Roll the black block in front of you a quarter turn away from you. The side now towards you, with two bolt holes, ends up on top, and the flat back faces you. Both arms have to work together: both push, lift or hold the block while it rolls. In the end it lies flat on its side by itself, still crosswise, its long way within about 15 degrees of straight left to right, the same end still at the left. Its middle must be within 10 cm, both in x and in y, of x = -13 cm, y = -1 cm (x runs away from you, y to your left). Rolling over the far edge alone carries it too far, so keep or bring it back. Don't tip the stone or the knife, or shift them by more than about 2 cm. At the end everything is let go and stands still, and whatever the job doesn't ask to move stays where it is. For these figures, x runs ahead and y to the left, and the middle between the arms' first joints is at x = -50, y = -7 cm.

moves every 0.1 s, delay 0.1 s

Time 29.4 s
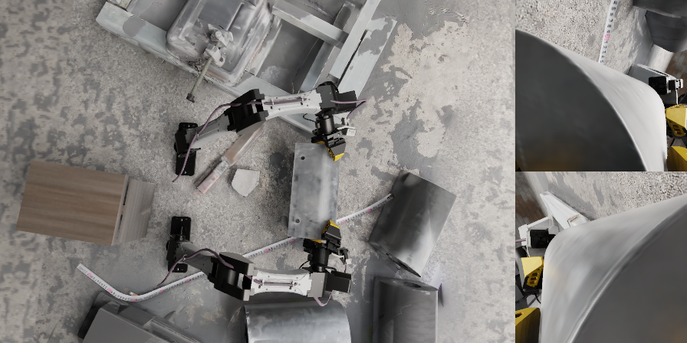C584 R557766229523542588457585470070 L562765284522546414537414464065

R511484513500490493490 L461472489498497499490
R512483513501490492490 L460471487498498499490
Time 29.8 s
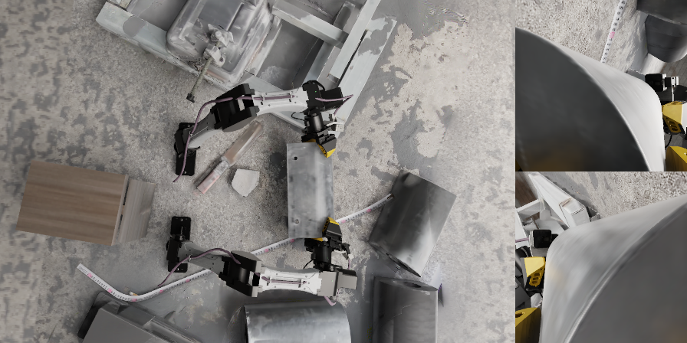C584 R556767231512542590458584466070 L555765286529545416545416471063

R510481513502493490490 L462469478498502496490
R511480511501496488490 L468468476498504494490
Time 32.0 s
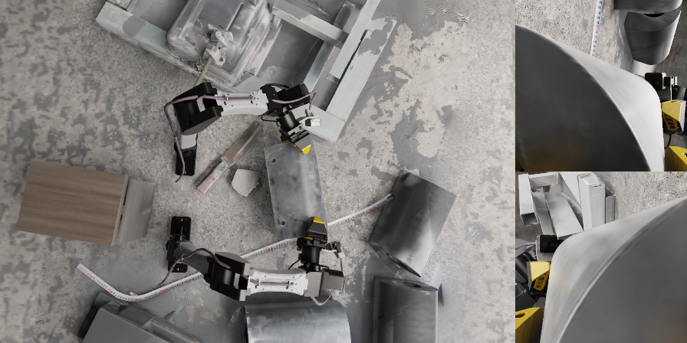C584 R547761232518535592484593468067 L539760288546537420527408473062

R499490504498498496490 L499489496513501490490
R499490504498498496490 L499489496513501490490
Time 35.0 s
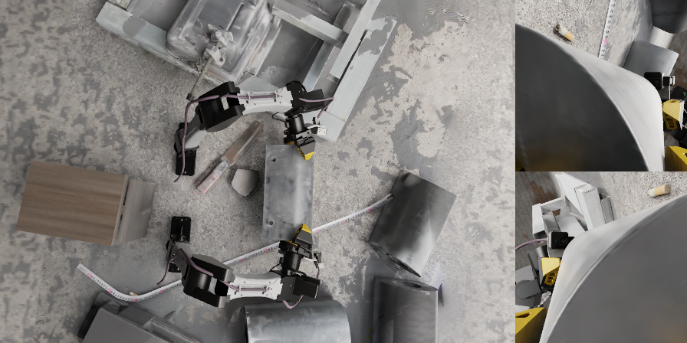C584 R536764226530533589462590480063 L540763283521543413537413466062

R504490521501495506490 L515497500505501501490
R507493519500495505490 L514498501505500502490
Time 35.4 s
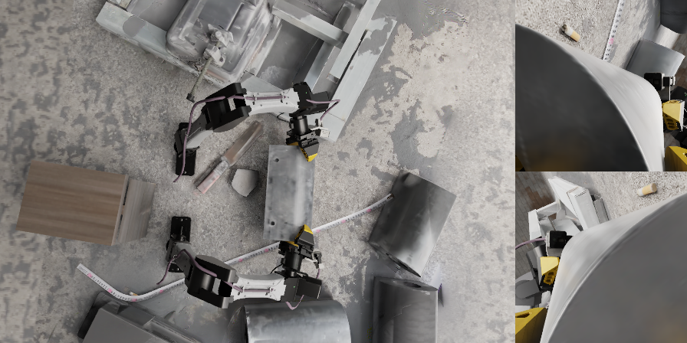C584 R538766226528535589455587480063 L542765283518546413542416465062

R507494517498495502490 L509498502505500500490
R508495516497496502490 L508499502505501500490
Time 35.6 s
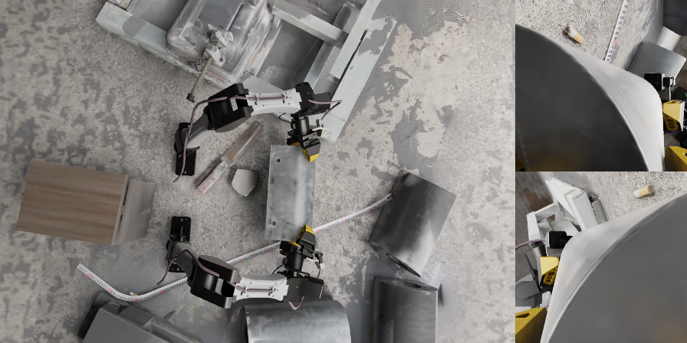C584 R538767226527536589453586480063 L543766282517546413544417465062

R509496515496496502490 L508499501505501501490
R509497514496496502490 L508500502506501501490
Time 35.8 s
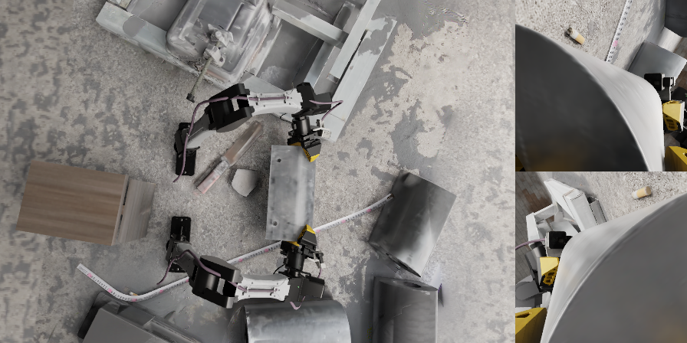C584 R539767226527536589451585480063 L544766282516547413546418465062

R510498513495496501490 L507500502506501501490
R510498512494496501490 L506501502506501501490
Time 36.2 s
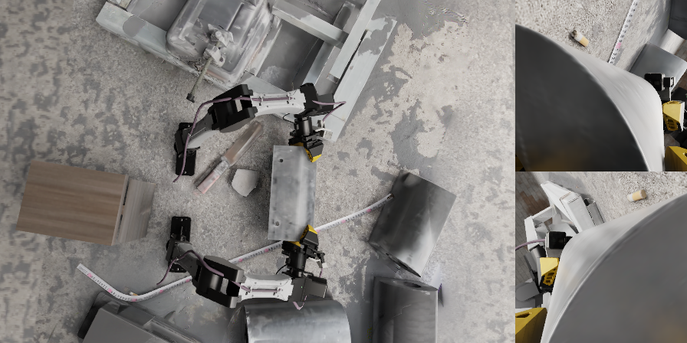C584 R540768226525537589448583480063 L545767282515548413549420464062

R507495512495496498490 L503498502505502498490
R507494512495496497490 L503498502505502498490
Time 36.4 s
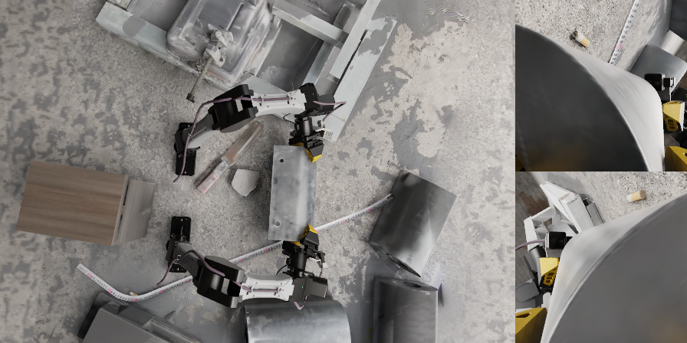C584 R540769226525537589448583480063 L545768282515548413549421464062

R507494512495496497490 L503497502505502497490
R506494513495496497490 L502497502505502497490
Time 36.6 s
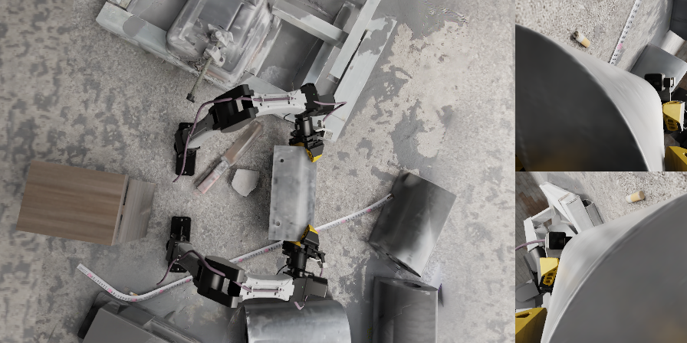C584 R540769226525537589448583480063 L545768282514548413550421464062

R506494513495496497490 L502497502505502497490
R506494512495496497490 L502497502505501497490
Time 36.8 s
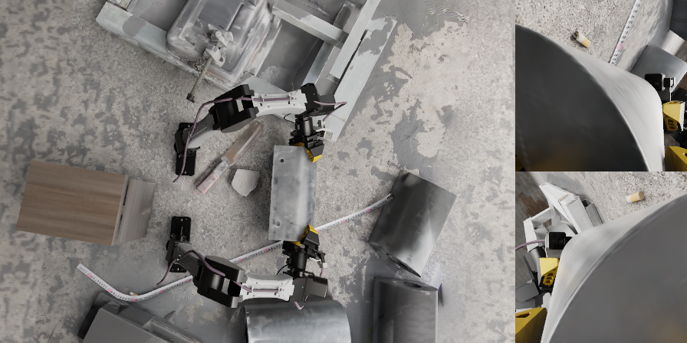C584 R540769226525537589447583480063 L545768282514548413550421464062

R506493513495496497490 L502496502505501497490
R506493513495496497490 L501497502505501497490
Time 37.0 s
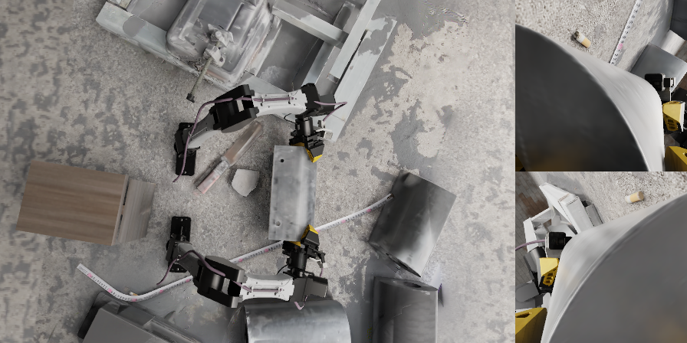C584 R540769226525537589447583480063 L545768282514548414550421464062

R506493513495496497490 L502497502505501497490
R506493513495496497490 L502496502504501497490
R506493513495496497490 L502496502504501497490
R506493513495496497490 L502496502504501497490
R501496504496497498490 L499498502503501498490
R496499496498498498490 L497499502502500499490
R497499497498498498532 L497499502502500499534
R497500499497497498532 L497499502502500499534
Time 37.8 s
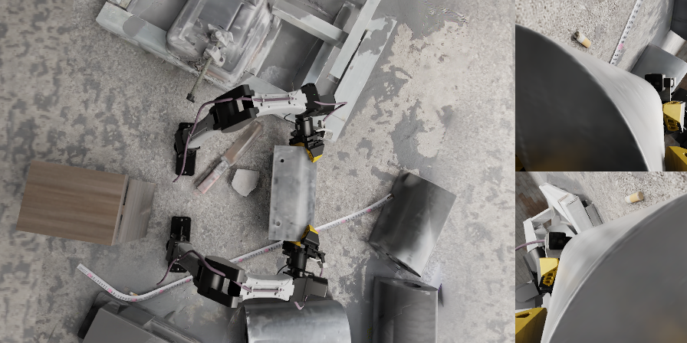C584 R539769225524539589446581479074 L545767283514552416548422460075

R500499501498497496519 L494502501497499501519
R505499501498498494500 L491520499490498508500
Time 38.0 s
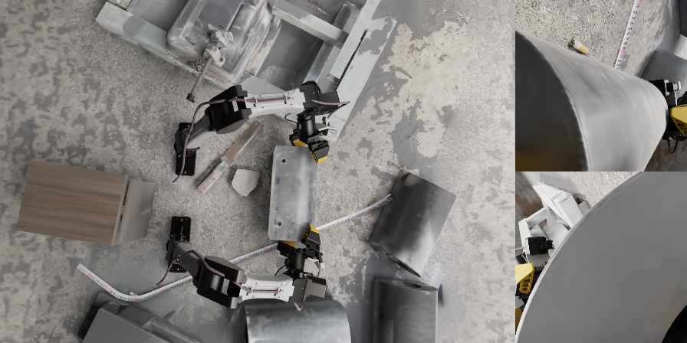C584 R538769225523540589444580478093 L546762283516558420542423452095

R505498501499498495500 L492520497487498509500
R505497502499498495500 L492520497487498509500
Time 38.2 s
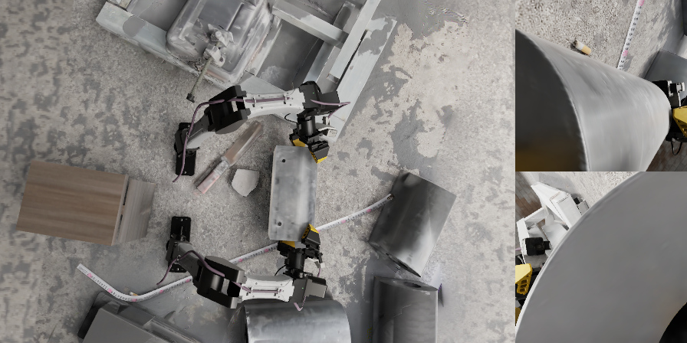C584 R538770225523540589445580478093 L546762283516558420542423452095

R504496492498498494500 L491519502488498506500
R503494482496499494500 L491517508489498504500
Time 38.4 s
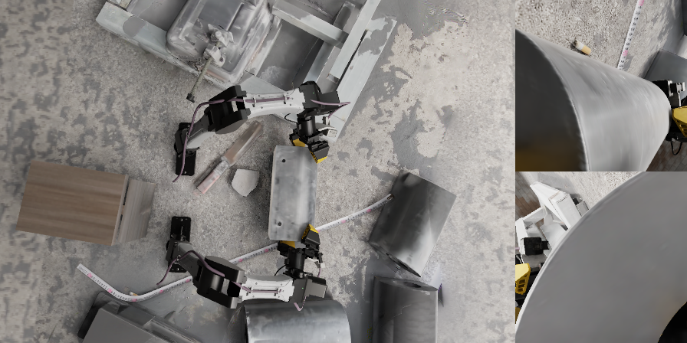C584 R537769225522541589446581476093 L546762283516557419542422453095

R503492472494499493500 L490514515491499502500
R503493465492500492500 L490513520494499499500
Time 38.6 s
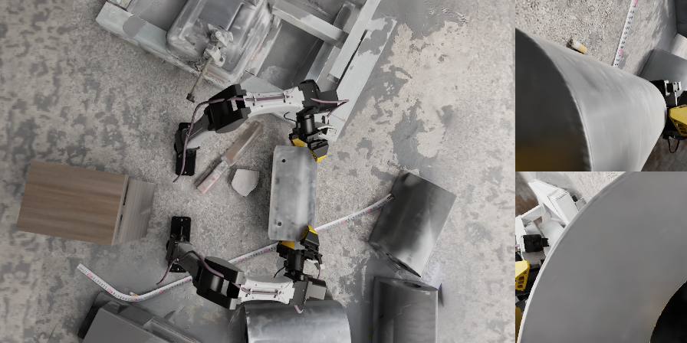C584 R536767222522542588446580475093 L546762285518555418541420456095

R502490464490499490500 L489507523496500495500
R500487465488499490500 L487500524498500493500
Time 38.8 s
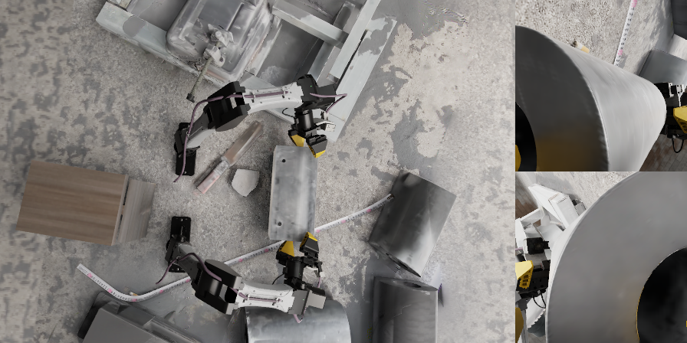C584 R536766216524545586448581472093 L545761289520554418538419456095

R497475470488498490500 L482486520498500493500
R494462475489498490500 L478471516498500492500
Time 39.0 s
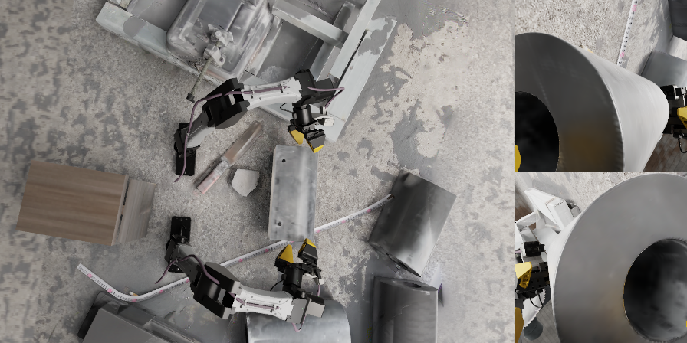C584 R534764211524549584448579468093 L544760293522554419536418455095

R491446486491498490500 L475457508498500494500
R490437493494499490500 L476451503497501496500
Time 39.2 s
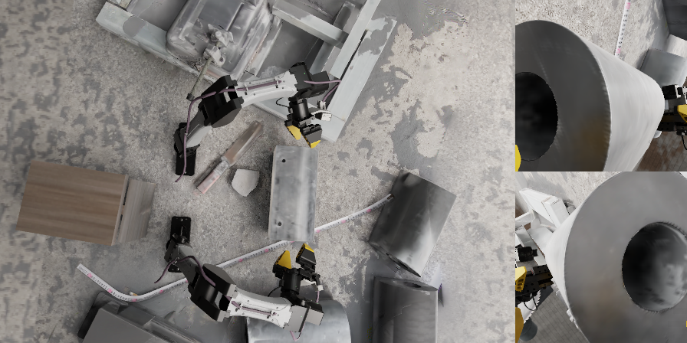C584 R532757208524552582450579464093 L539752295524554419533417455095

R495455497496499491500 L486468501497500497500
R501476497497500493500 L496486503498500496500
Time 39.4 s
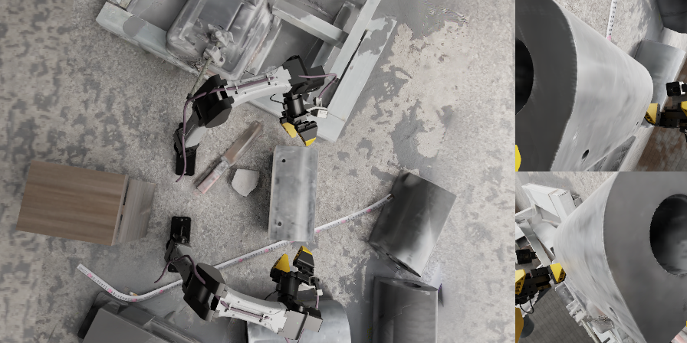C584 R530747208525553581454580462093 L536744295524554419531417454095

R504493496499500496500 L499500503497499499500
R504497497 L500504503496499501500
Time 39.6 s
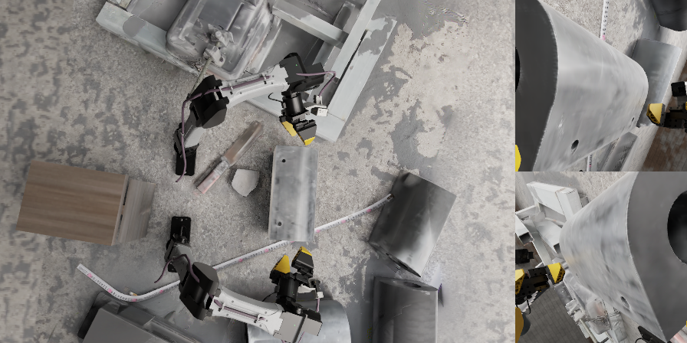C584 R529746208526553581455581461093 L536743295524554419529417453095

R504497497 L499504503496499502500
R504497497 L500504503496499501500
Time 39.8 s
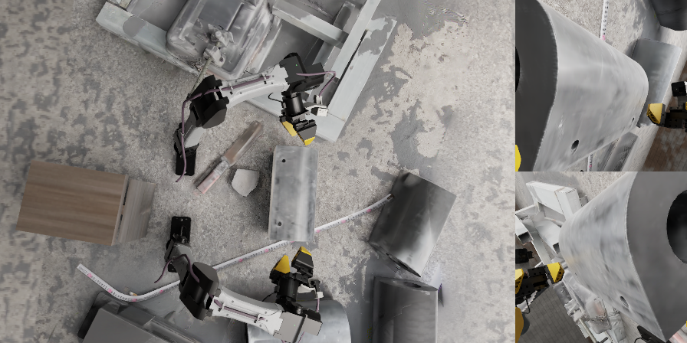C584 R530746208526553581456581461093 L536743295524554419530417454095

R504498497 L500505502496499501500
R503499498 L501505501497499502500
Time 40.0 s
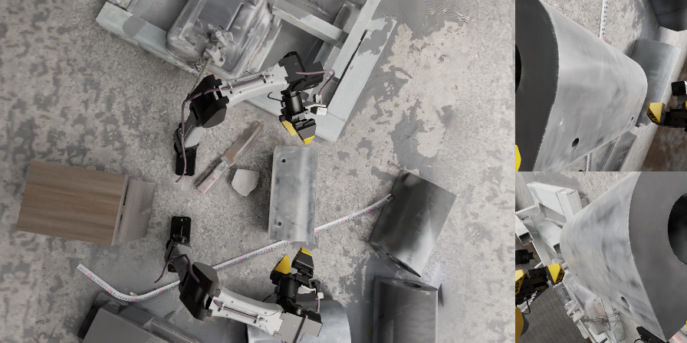C584 R530745208527553580457581461093 L536743296525553419529416454095

R502500499 L500506500497499502500
R501502500 L500507499498500503500
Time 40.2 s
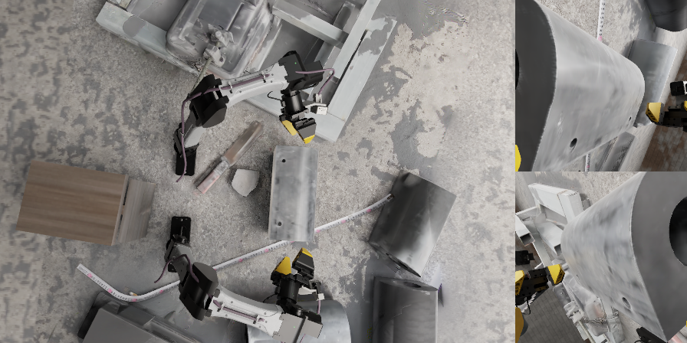C584 R530745207527553580457581460093 L536742296526552418529415455095

R501502500 L499507500498500503500
R501502500 L499507500
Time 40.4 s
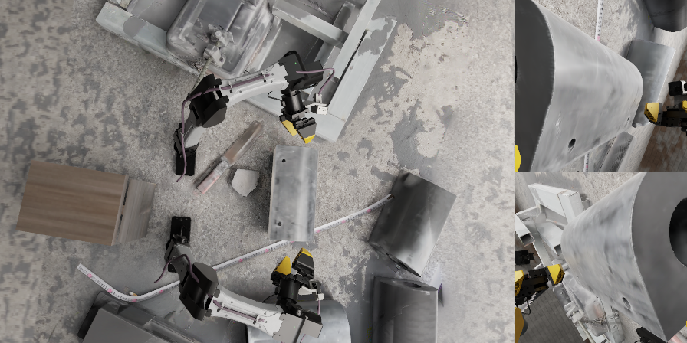C584 R530745207527553580457581460093 L536743296525551418529415456095

R501502500 L499505500
R501502500 L499503499
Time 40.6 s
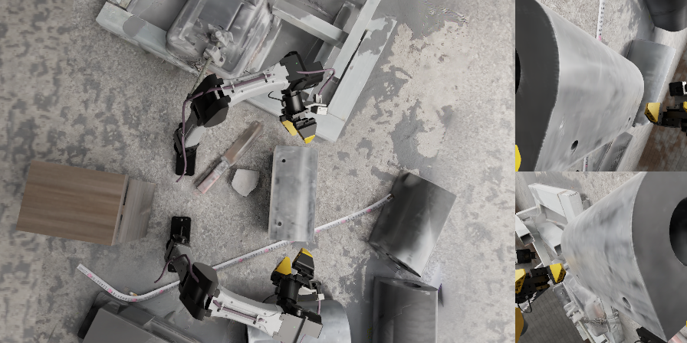C584 R530745207527553580457581460093 L536743296525551418530415456095

R501502501 L499502499
hold
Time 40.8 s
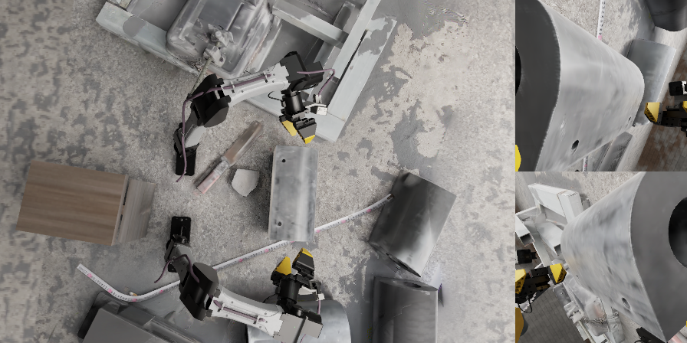C584 R530745207527553580457581461093 L536744296525551418530415457095

hold
hold
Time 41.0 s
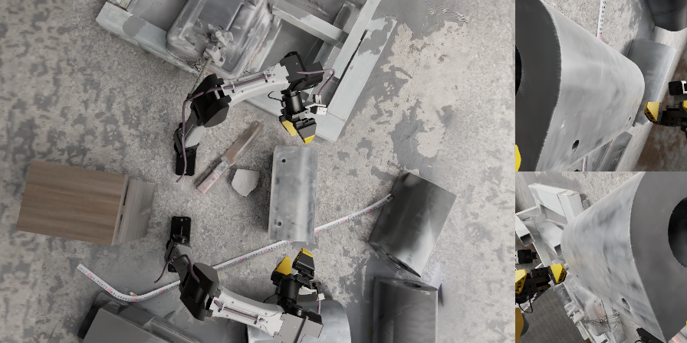C584 R530745207527553580457581461093 L536744296525551418530415457095

hold
hold
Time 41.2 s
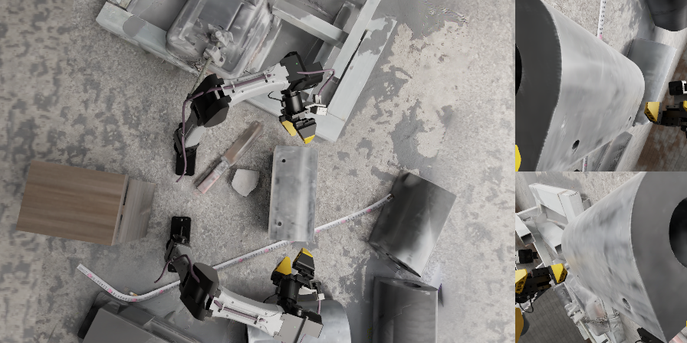C584 R530745208527553580457581461093 L536744296525551418531415457095

hold
hold
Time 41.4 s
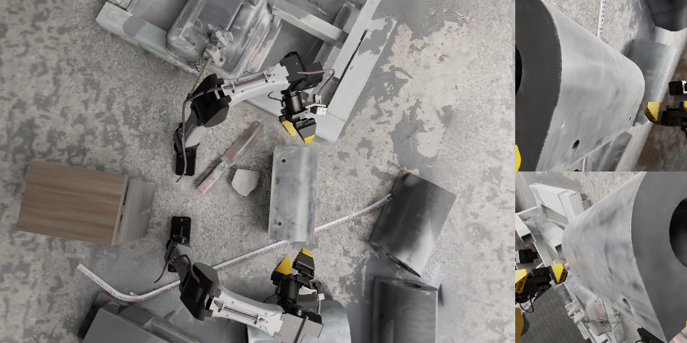C584 R530745208527553581457581461093 L536744296525551418531415457095

hold
hold
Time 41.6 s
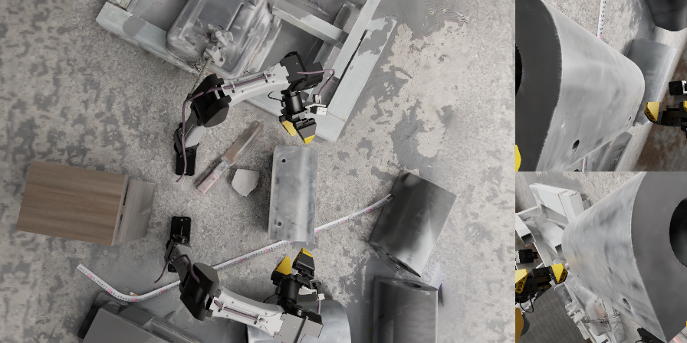C584 R530745208527553581457581461093 L536744296525551418531415457095

hold
hold
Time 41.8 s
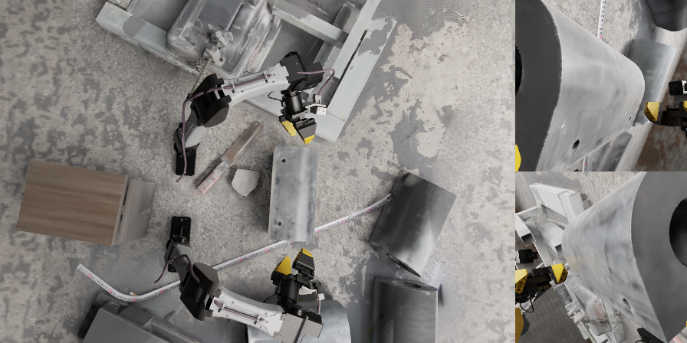C584 R530745208527553581457581461093 L536744296525551418531415457095

hold
hold
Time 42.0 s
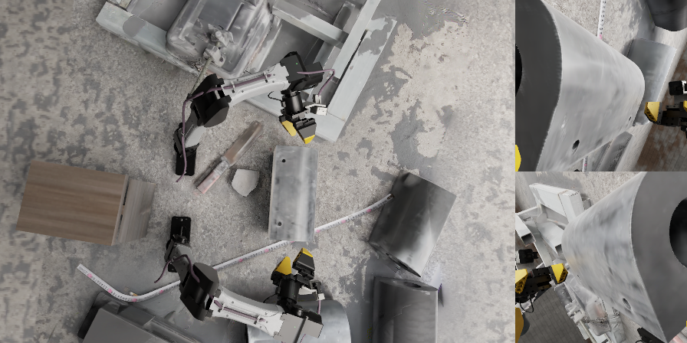C584 R530745208527553581457581461093 L536744296525551418531415457095

done
